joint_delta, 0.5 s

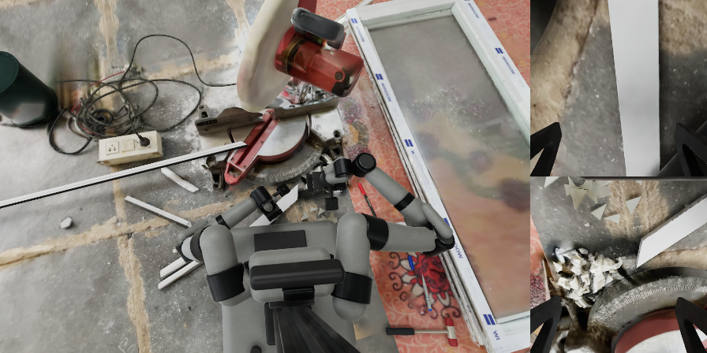R joints -3 73 -6 -142 -22 -50 -92, 297 -178 283, -2 3 -100, 2 100 3, 89. L joints -9 33 -56 -121 20 84 2, 285 29 110, 8 -12 -99, -86 -50 -1, 89. Camera 5 53 1333, 32 -2 -95, -9 -100 -1

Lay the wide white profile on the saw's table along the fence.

R501497497498497503498500 L554457522538483482533500
